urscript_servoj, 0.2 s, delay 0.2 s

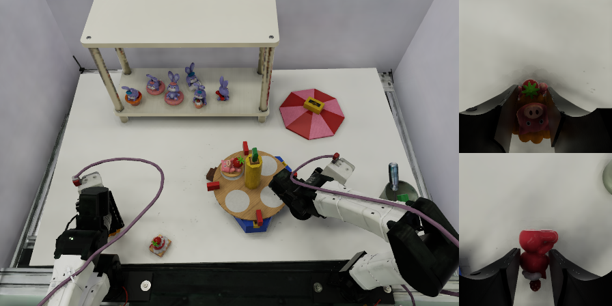R joints 43 79 40 -48 53 84, 231 -251 62, 58 -57 -59, -70 -72 1, 33. L joints -2 26 16 -39 -17 -18, 167 341 42, 64 28 -72, 39 -92 -1, 35. Camera -178 -6 942, 53 1 -85, 1 -100 -1
servoj([0.7486, 1.3745, 0.6982, -0.8305, 0.9320, 1.4728]) # right
rq_move(153) # right
servoj([-0.0324, 0.4473, 0.2850, -0.6894, -0.2979, -0.3175]) # left
rq_move(149) # left

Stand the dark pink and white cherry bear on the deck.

servoj([0.5091, 1.3368, 1.0667, -1.1799, 0.4162, 1.3317]) # right
rq_move(218) # right
servoj([-0.0342, 0.4401, 0.2832, -0.6579, -0.2940, -0.3119]) # left
rq_move(112) # left
